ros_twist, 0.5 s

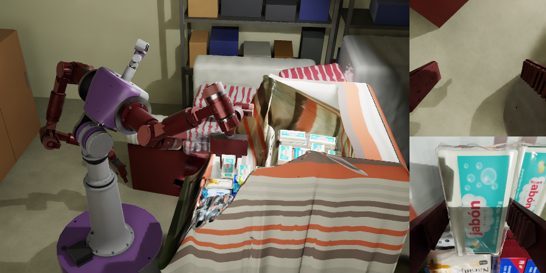R 419 -454 -65, 0 -1 -100, 71 -71 0, 56. L 304 398 -616, 24 0 -97, -2 -100 0, 92. Base. Head -43 35. Camera -643 -1592 1156, 52 64 -56, 78 -63 0

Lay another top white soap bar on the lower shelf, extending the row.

right_twist: {linear: {x: 0.007, y: 0.000, z: -0.028}, angular: {x: 0.01, y: -0.01, z: 0.01}}
right_gripper: {position: 0.015}
left_twist: {linear: {x: 0.000, y: 0.000, z: 0.000}, angular: {x: 0.00, y: 0.00, z: 0.00}}
left_gripper: {position: 0.092}
cmd_vel: {linear: {x: 0.000, y: 0.000}, angular: {z: 0.000}}
head: {pan: 0.00, tilt: 0.00}
